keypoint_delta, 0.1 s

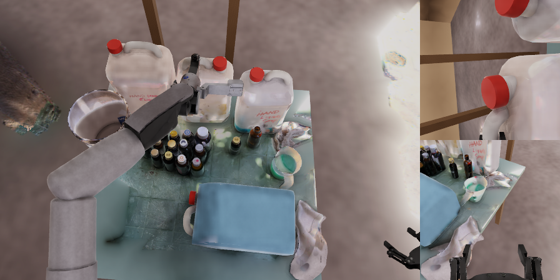R 509 817 75, -34 58 74, 90 -2 43, 70. L -42 768 625, 9 46 88, -6 89 -46, 22. Camera 1109, 0 91 41, 100 0 0

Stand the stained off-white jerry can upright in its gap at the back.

L501508500502479511499519490
